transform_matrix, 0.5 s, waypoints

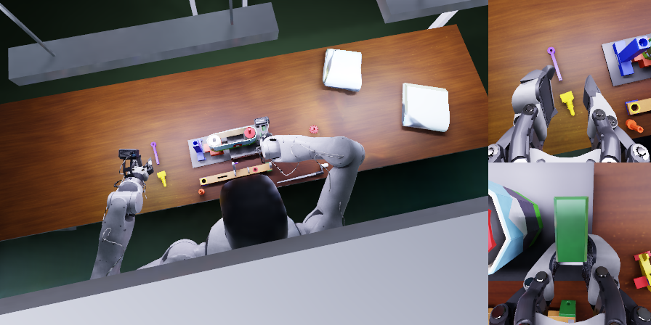R 482 -167 75, 49 1 -87, 2 -100 0, 25. L 420 371 294, 76 -15 -63, -19 -98 0, 29. Camera 63 16 1425, 23 -4 -97, -20 -98 -1
right matrix: 0.870 0.016 0.493 0.482 0.012 -1.000 0.011 -0.167 0.493 -0.004 -0.870 0.075; gripper: 0.025
left matrix: 0.617 -0.194 0.762 0.420 -0.123 -0.981 -0.150 0.371 0.777 -0.001 -0.629 0.294; gripper: 0.029

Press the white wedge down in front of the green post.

right matrix: 0.870 0.018 0.492 0.479 0.014 -1.000 0.012 -0.168 0.492 -0.003 -0.871 0.059; gripper: 0.010
left matrix: 0.618 -0.194 0.762 0.420 -0.122 -0.981 -0.151 0.371 0.776 0.000 -0.630 0.294; gripper: 0.030
